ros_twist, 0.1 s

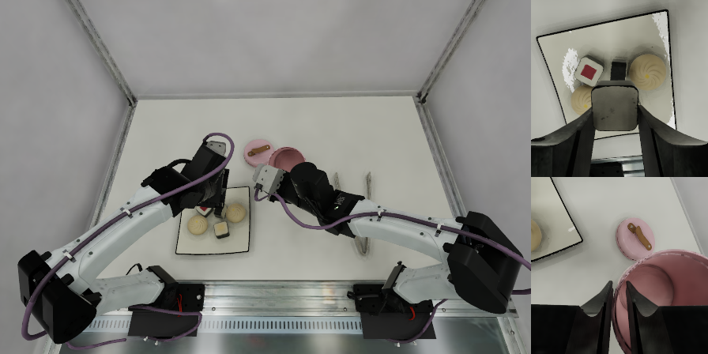R 281 8 163, 63 67 -39, 75 -40 52, 11. L 232 175 153, 52 -4 -85, -14 -99 -4, 39. Camera -104 12 846, 50 3 -87, 1 -100 -3

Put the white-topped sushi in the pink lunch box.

right_twist: {linear: {x: 0.121, y: -0.015, z: -0.008}, angular: {x: -0.08, y: -0.37, z: 0.19}}
right_gripper: {position: 0.000}
left_twist: {linear: {x: 0.106, y: -0.059, z: 0.086}, angular: {x: -0.01, y: -0.14, z: 0.09}}
left_gripper: {position: 0.020}
